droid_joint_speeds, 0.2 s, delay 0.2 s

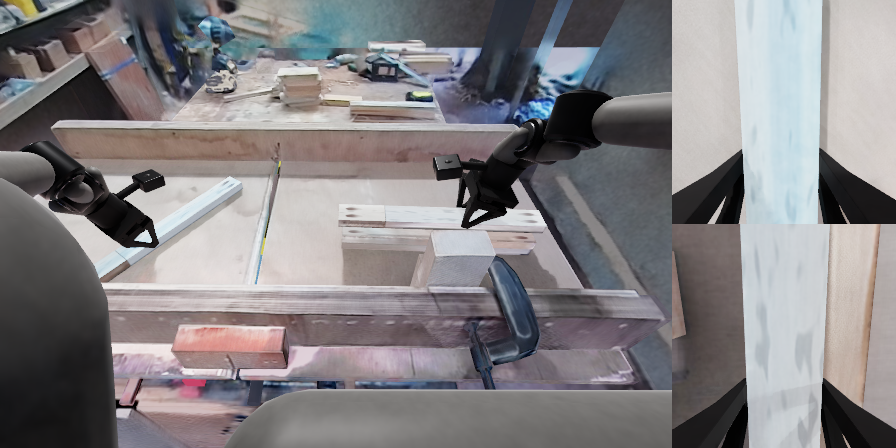R joints -74 48 -82 -85 24 19 -55, 518 -183 95, 2 27 -96, 100 -3 1, 42. L joints -61 52 -75 -51 45 22 -46, 518 452 28, 23 -18 -96, -58 -81 2, 43. Torso joints 681. Base. Camera 64 61 536, 70 0 -72, 0 -100 0

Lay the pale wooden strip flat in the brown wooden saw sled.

[0.00, 0.00, 0.00, 0.01, 0.00, 0.00, -0.01, 0.67, 0.01, -0.01, 0.01, 0.01, -0.01, 0.00, 0.01, 0.67, 0.000, 0.000, 0.000, 0.00]
